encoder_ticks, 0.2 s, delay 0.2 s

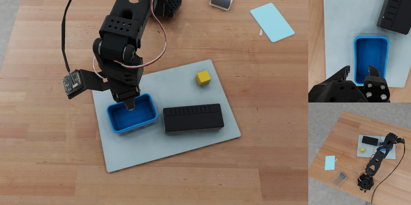R joints 14 42 -45 91 38, 266 -64 62, 4 -1 -100, 93 36 4, 29. Camera 413 -6 469, -33 -1 -94, -2 100 -1
2212,2522,1541,3081,2484,29

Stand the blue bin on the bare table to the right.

2218,2509,1565,3061,2486,29
